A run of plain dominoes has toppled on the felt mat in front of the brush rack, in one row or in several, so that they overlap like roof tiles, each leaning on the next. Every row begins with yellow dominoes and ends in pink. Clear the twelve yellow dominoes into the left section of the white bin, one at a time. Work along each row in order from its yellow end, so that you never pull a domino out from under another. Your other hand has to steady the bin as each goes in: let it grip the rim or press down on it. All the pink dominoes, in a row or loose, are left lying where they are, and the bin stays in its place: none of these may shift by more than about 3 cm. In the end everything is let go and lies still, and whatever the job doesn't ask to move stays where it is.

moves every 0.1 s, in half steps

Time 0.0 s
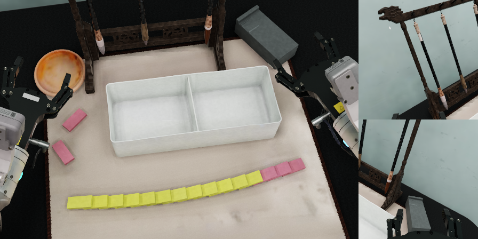C564 R551667364456509589582464544072e612646233 L446665354522502598593529478073e420645211

R495502492494490495468 L503506484489508509464
R488502481489480493468 L505512468480518516464
R488498479487476491479 L503512462478522520475
R486496479487476491495 L503514462476520520493
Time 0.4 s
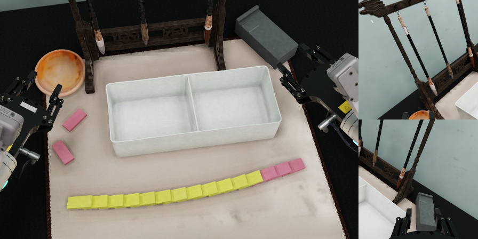C564 R549668361446518582575465556042e616643234 L447668349531516594587534465038e413641209

R488496481489476491500 L505512460478520520500
R488498481489476491500 L505510462478522520500
R488500481487478491500 L503512462476522520500
R488500481487478491500 L503508464478520520500
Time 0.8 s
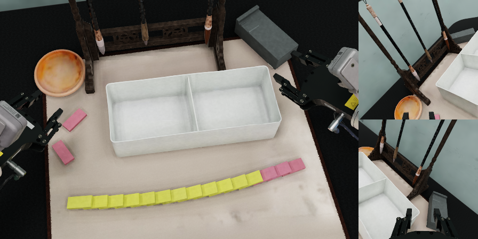C564 R546668356434529570561467572041e621638237 L448672341541537583576537446038e405633208

R488498479487476491500 L503508464478520520500
R490498481487476491500 L505510464478522520500
R489500483487478491500 L503510466478522520500
R489500483487478491500 L503510464478520520500
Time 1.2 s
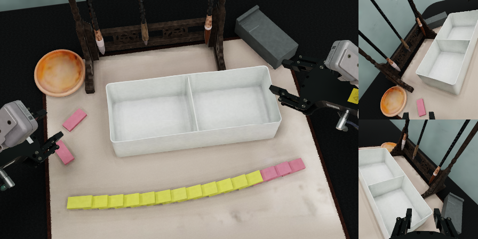C564 R542669351425541551543472586041e622633243 L449675331547559566559535427038e399626211

R490500481487478491500 L503508466478520520500
R489498483489478491500 L503508466478522520500
R489498483489476491500 L501508466480520520500
R489500483487476491500 L501510466480520520500
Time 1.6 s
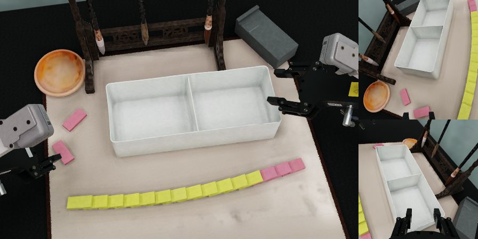C564 R540669346421549535528478593041e622630248 L450678324546573550544530415038e397621215

R487500483487478491500 L505510464478522520500
R485500483487478491500 L503510466478520520500
R487500483487476493500 L505510468478520518500
R487498483487476493500 L505510466476520518500
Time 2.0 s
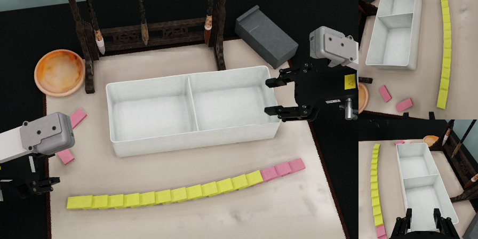C564 R537670341419558513507488599041e618627257 L451681315540588526524518404038e397618223

R487498485489480491500 L505508470480518518500
R489498487491484493500 L504506476485516515500
R491500489492486495500e493472530 L504506480487514511500e499472532
R494500495496492498500e502472522 L501504492493508507500e494470524
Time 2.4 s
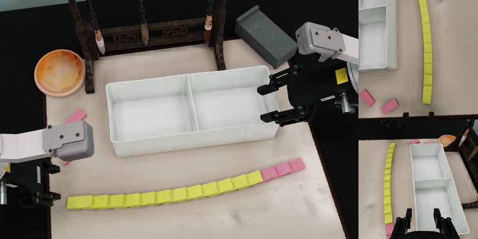C564 R535669338421561500496495600041e615624263 L452683309534593512512508401038e398615230

R500502498498494496500 L497502494495506508500
R501502494496492496500 L497502490491506507500
R495500493494490495500 L501504488491506507500
R495500493494492495500e494476522 L501504488491508507500e500472524
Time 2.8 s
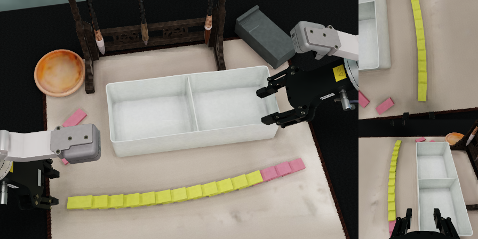C564 R535670337423563494490498600041e614622266 L451683307530595506508504400038e398613233

R495500493496492498500e496472520 L501506486491508507500e498466526
R502502496498494496500 L494502495495506508500
hold
hold
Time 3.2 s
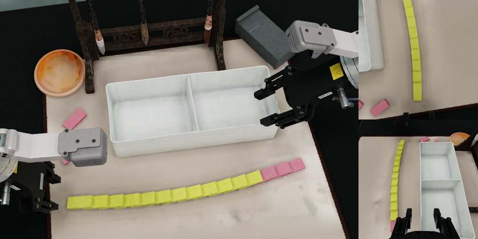C564 R534670336424564490487499599041e613618268 L452684305526596501504500400038e398608236

hold
hold
R498506500 L504506500
R498510500 L506510501
R498512498 L508512501500502500500
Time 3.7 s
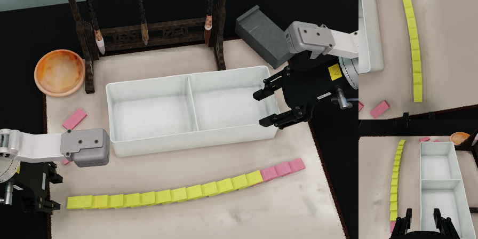C564 R534671336424564490487500599041e613618269 L452685306526597501503500400038e399608237

R498514498e501486506 L508514499e501482512
R498514498e501482508 L510514499500504500500e501478514
R504512500 L502512502
R502510502 L506510505
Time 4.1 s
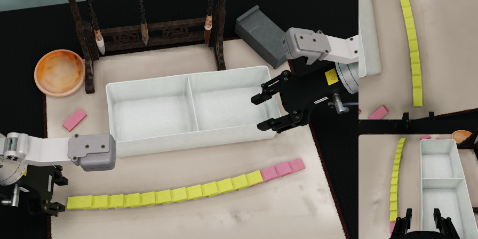C564 R533673335424564490486500599041e613617269 L454688306526597501502500400038e399606239

R500512502 L508512501
R498514500 L506514499500502500500e503488510
R498516498e499488506 L504516498e503484512
R498518498e499486508 L502512502500504502500
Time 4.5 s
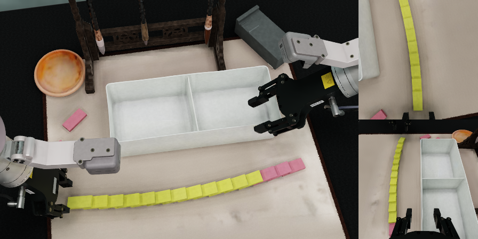C564 R532676335424564490486500599041e613616270 L455691306526597500500500400038e400605240

R504516500 L504512502
R502514500 L506512503
R498514500 L506514501500502500500
R498512498 L504510498
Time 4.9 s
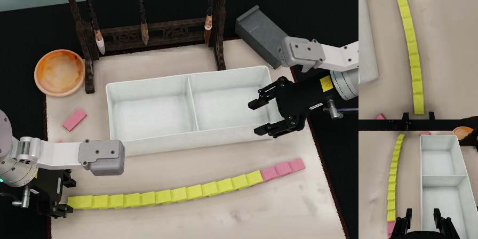C564 R533678336424564490487499599041e613616270 L456692307526597500499500400038e401606242

R500512498 L502508498e501488508
R500514500e497490508 L500510500e501486508
R500518500e495490508 L498510502
R502516500 L500510502
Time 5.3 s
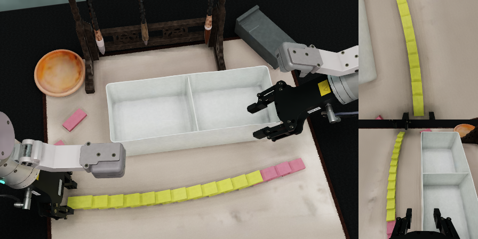C564 R533681335424564490486500599041e612615271 L456694307526597500499500400038e401604243

R500514500 L502510500
R498514500 L502512498
R500518498 L502512498
R500518498 L502512498
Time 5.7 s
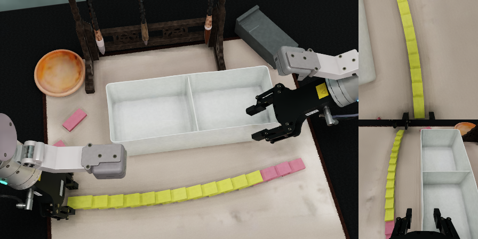C564 R532684335424564490487500599041e611616272 L456696307526597500499500400038e401605243

R500518498 L502512498500502500500e503492508
R498516500e493494507 L502512498e503492508
R500510500e495490508 L498510502
R502504500 L498512502
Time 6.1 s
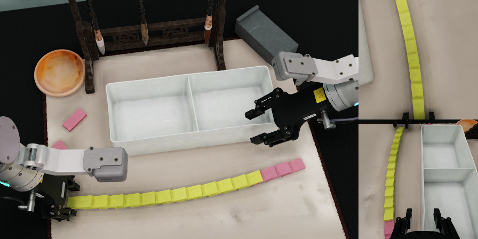C564 R532686335424564490486500599041e610615272 L456699307525597500498500400038e402604244

L498516500
L496516498
L496516498
L498516500
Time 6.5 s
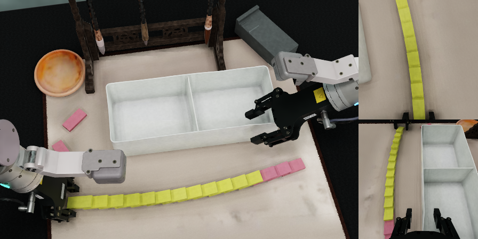C564 R532686335424564490486500599041e610615272 L456701307526597500498500400038e402605244

L500500500
L500500500
hold
hold
R500500500500500500460 L500502500500500500472
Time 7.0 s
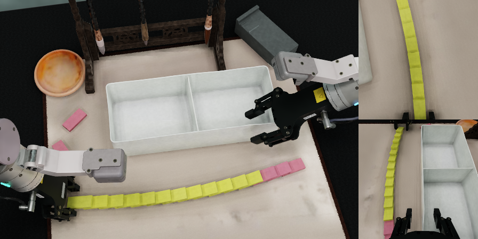C564 R532686335424564490487500599034e610615272 L456701307526597500498500400032e403605245

R500500500500500500460 L500502500500500500472
R500500500500500500473 L500500500500500500483
R500500500500500500493 L500500500500500500491
L500500500500500500491
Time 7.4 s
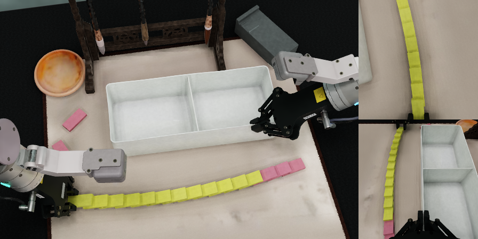C564 R532686335424564490487500599002e610615272 L456701307526597500498500400020e403605245

L500500500500500500491
hold
L502476502
L504452502500504500490
L518440520504514502490
L529440535508520505490
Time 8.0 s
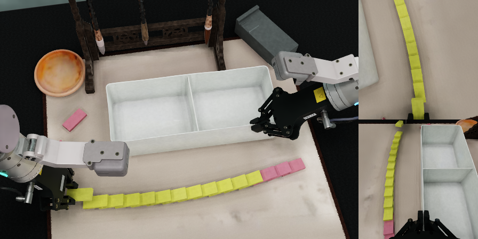C564 R532686335424564490487500599002e610615272 L458693309524597499492501400020e403602246

L539442538508524505490
L541452540506524505490
L544460546506524505490
Re499488506 L546462546506522505490e542460550
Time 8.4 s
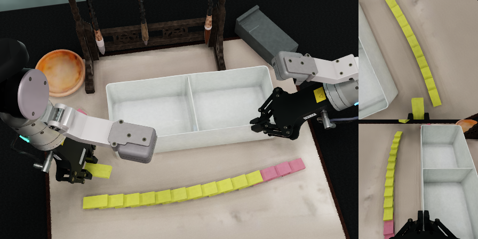C564 R532686335424564490487500599002e610615272 L465684316521598499476504403020e408598254

Re501486506 L548464546508522505490e546456550
L544464550507524507490
L546468548505524507490
L548472550507524507490
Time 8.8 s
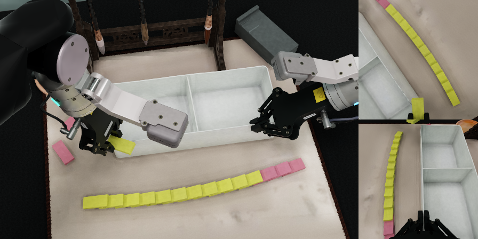C564 R532686335424564490486500599002e610614273 L476677326517599500458507410020e420591264

L550476549508524505490e565468540
L550478549506522505490e571466538
L546496552505522508490
L548516548505524507490
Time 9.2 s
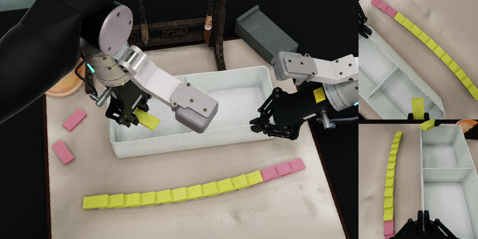C564 R532686335424564490486500599002e610614273 L485674336514599502445509417019e433587271

L547526540505522507490
L532544529506522505490
Re499488506 L523562518504522504490
Re499486506 L511568509501520506490e550528504
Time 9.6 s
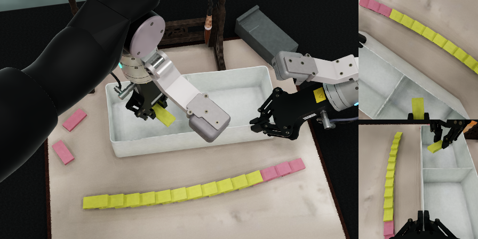C564 R532686335424564490487500599002e610613274 L492685342510599504430510430019e447593274

L510542505502512504490e532514503
L502534502502508502490
L500536500502508502490
L498536496500506502490
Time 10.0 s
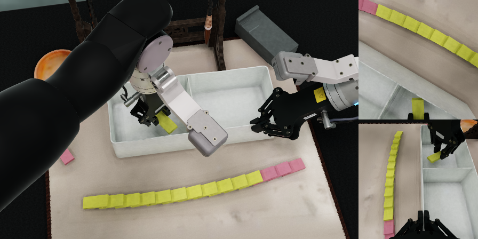C564 R532686335424564490486500599002e610612274 L493692343508600505425509435019e452596274

L502528498500506500490
L500522500502504500490
L500520498500504502490
L500518496
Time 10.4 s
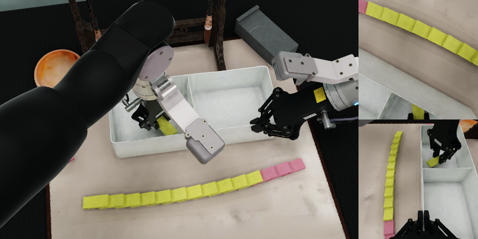C564 R532686335424564490487500599002e610612274 L493696343507600505423509437019e454599274

L500516498500502500490
L500516498502504500490
Re499488506 L498516498
Re499490506 L500510498
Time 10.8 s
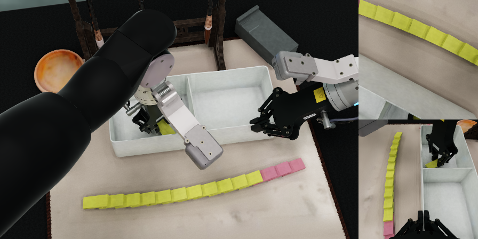C564 R532686335424564490487500599002e610611274 L493699343507600506422509439019e454600274

hold
hold
hold
hold
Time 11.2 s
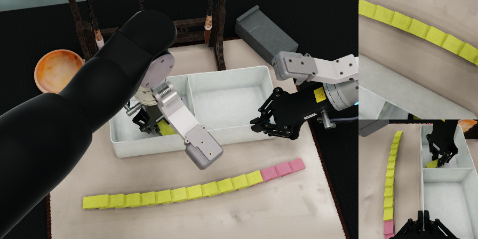C564 R532686335424564490487500599002e610611274 L493699343507600506421509439019e455601274

L500500498500500500514
L500498498500500500510
L498476500498492498507
L498454502496484498500
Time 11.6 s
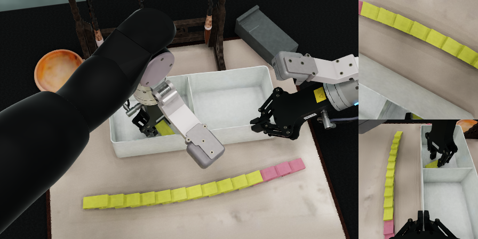C564 R532686335424564490487500599002e610611275 L493697342507600504424508436029e453599274

L498430502497476494500
L500416500495472492500
L481414486495470492500
L472420471495468492500
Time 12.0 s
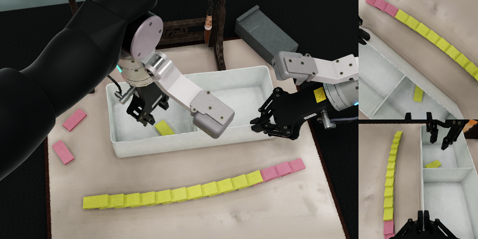C564 R532686335424564490487500599002e610610275 L492683341511599503437509423029e445592274

L458448458493470493500
L454472452495474493500
L460488456496482496500
L461498458497482494500
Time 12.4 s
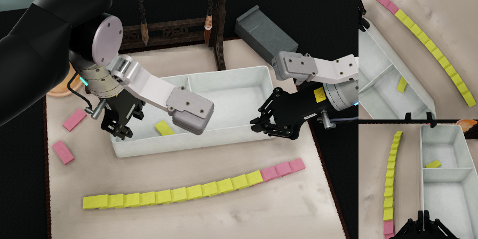C564 R532686335424564490487500599002e610610275 L482677331515599501455508411029e428587269

L458506452495476493500e440482471
L459510458494478495500e452482474
L457514460496480498500
L456520454495476493500
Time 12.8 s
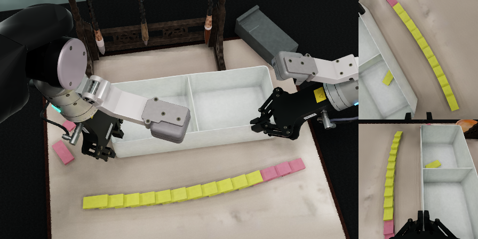C564 R532686335424564490487500599002e610610275 L474679323519598501471506404029e418585263

L460520456494480495500
L462524454494480495500
L464524455495478493500
L463524459494480495500
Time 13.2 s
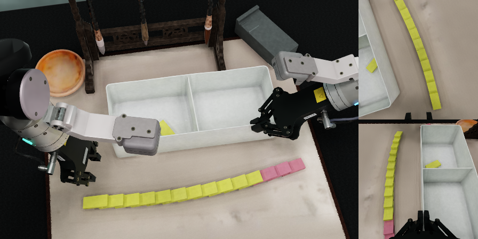C564 R532686335424564490487500599002e610610275 L466684315523597501486504401029e409587256

L480514474496490498500
L486510479496492498500
L484512479496490498500
L482512478496488498500
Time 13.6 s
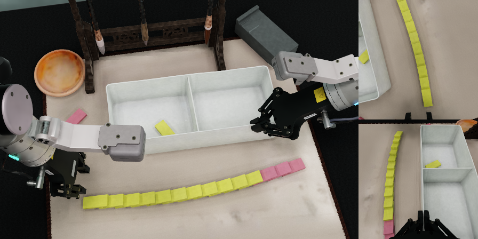C564 R532686335424564490487500599002e610610275 L462686311524597500493502400029e405589252

L488510481498490498500
L489508485498494498500
L491506485498496498500
L493506487498494498500
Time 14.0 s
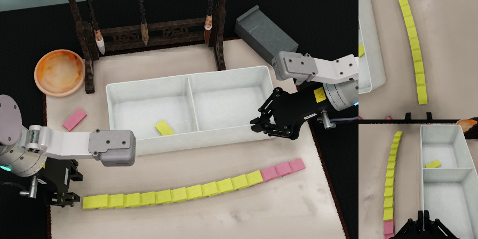C564 R532686335424564490487500599002e610610275 L459688308525597500498501400029e403589249

L493506487498494498500
L493506487498494498500
L495504492
L499502494
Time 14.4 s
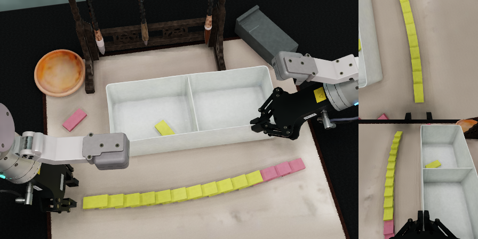C564 R532686335424564490487500599002e610610275 L458689307526597500501500400029e401590248

hold
hold
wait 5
L510516501500500500508
L518532502500498500508
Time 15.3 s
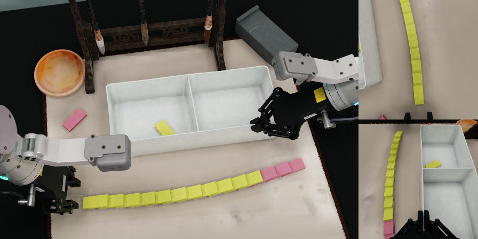C564 R532686335424564490487500599002e610610275 L459690307526596501502500400031e402591248

L518532498500498500505
L512526499
L510522501
L508520501
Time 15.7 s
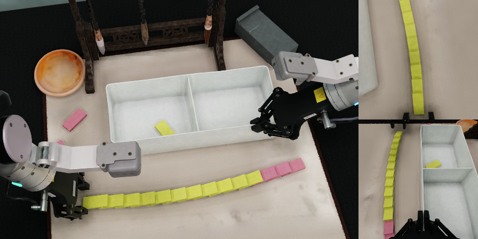C564 R532686335424564490487500599002e610610275 L461696307526597501503500400036e404594250

L508518499
L506516501
L506514501
L506514501
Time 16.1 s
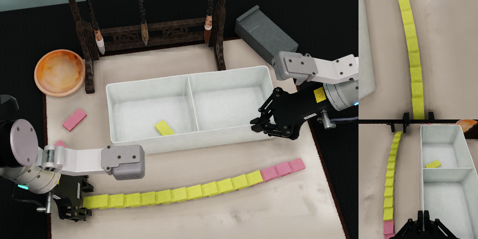C564 R532686335424564490487500599002e610610275 L463699307526597501503501400036e405596251

L506514499
L504508498
hold
hold
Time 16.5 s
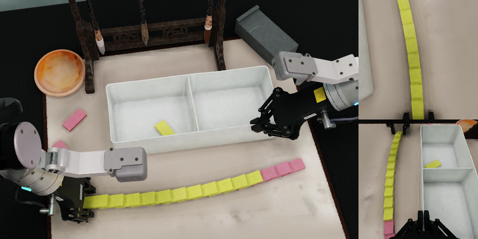C564 R532686335424564490487500599002e610610275 L463700306526596501503500400036e405596251

hold
L500500500500500500474
L500500500500500500474
L500500500500500500483
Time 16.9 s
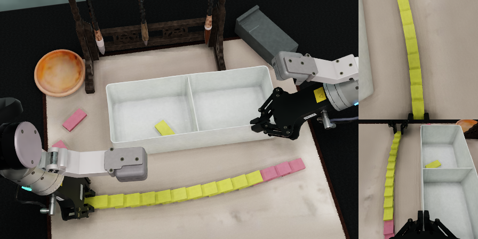C564 R532686335424564490487500599002e610610275 L463700307526596501503500400019e405596251

L500500500500500500491
L500500500500500500491
L500500500500500500491
L500478502
L502456504
L509432531503496506490
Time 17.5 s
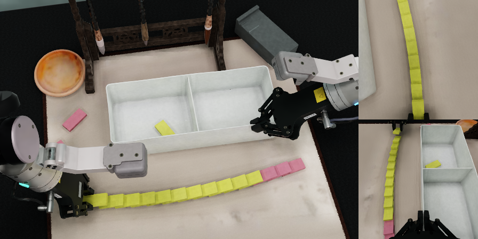C564 R532686335424564490487500599002e610610275 L463695307525597501503500400019e406594252

L517420556507494513490
L531422577509496513490
L534434587509494513490
L531450581509494511490
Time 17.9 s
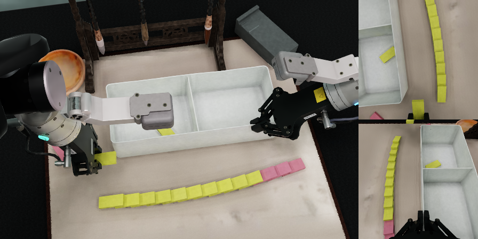C564 R532686335424564490487500599002e610610275 L469682322516599507507505400019e413588260

L528462571507496509490
L522470564505496508490
L522484568505496508490
L524498570507496509490
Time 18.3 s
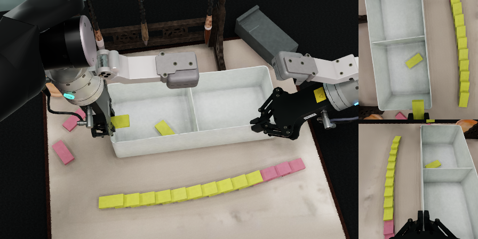C564 R532686335424564490487500599002e610610275 L473677336510599511510510401019e425586267

L523508562505496508490
L516536542503496510490
L510558529505496510490
L509564517503496508490
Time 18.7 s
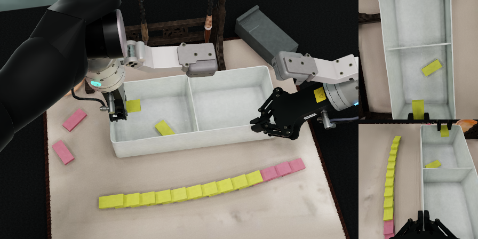C564 R532686335424564490487500599002e610610275 L476683344504599515512514402019e436590272

L503540508
L502534502502498504490
L498534502
L500536496
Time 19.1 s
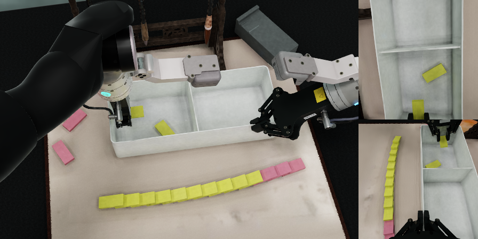C564 R532686335424564490487500599002e610610275 L477692345501599516513516402019e440596272

L498528500500498502490
L498522500
L500518498502500504490
L498518500
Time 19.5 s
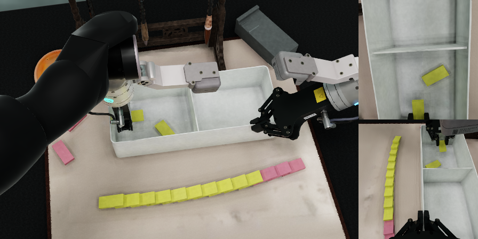C564 R532686335424564490487500599002e610610275 L477696345499599517513517402019e442598272

L500518498e504520496
L498516500e502520496
L504514496
L500508498
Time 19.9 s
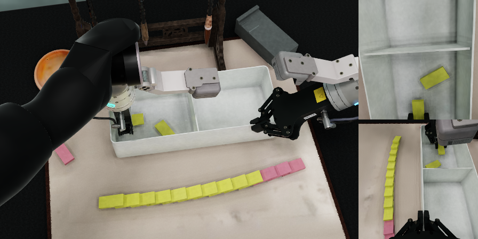C564 R532686335424564490487500599002e610610275 L477699345498599517513517402019e443601272

hold
hold
hold
L500498502500498500514
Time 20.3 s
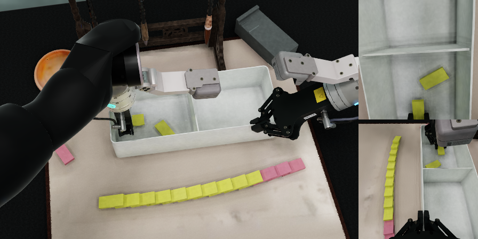C564 R532686335424564490487500599002e610610275 L477699345498599517513517402019e443601272

L500498500500498500510
L500476500500500500507
L502454500
L498420500498502496500
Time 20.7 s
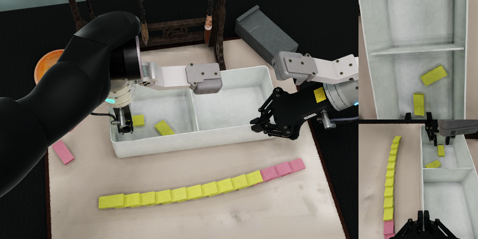C564 R532686335424564490487500599002e610610275 L477693344499599516513516402029e440598272

L497398494495504490500
L485404469495504486500
L477422442495506486500
L472466427493506487500
